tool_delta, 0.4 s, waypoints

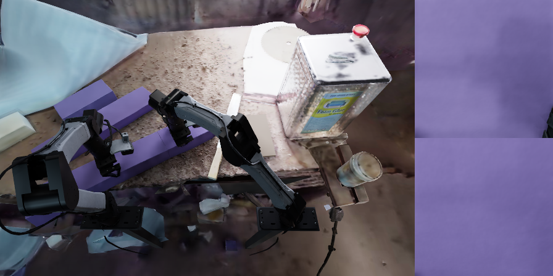R -121 835 488, -4 99 10, 48 11 -87, 91. L -358 829 356, 8 99 -7, 48 -10 -87, 91. Camera 885, 0 87 49, 100 1 0

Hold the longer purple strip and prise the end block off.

R507505499500498484459 L493498500500500501460
